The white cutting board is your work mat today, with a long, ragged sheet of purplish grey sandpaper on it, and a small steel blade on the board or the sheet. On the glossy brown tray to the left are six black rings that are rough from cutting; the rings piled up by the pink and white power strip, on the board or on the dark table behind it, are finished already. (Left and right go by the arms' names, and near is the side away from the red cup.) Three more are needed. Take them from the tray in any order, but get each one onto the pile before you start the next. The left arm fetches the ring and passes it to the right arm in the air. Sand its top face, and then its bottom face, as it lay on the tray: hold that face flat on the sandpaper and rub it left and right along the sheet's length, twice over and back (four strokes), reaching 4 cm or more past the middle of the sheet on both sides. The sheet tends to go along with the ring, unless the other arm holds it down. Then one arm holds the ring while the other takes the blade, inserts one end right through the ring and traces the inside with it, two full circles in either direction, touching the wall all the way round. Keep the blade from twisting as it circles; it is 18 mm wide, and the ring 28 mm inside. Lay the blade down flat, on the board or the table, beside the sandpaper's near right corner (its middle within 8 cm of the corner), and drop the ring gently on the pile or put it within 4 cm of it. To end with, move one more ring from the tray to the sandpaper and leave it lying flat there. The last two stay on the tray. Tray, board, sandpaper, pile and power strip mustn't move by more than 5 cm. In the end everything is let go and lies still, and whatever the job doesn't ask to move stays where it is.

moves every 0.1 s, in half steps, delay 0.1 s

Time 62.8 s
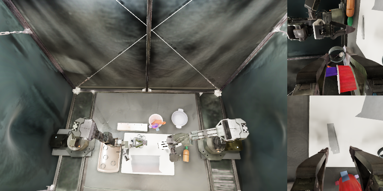C564 R541794297489599498402489483040 L511777297600502499498600497030

R500496517507474481500
R499496513503480486500
R497496509502490492500
R495496503
R495496503
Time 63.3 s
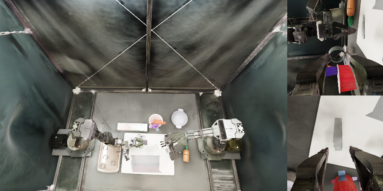C564 R542794300500600500404500470040 L511777298600501499499600497030

R495494503
R494494502
R496496501
R497498499
hold
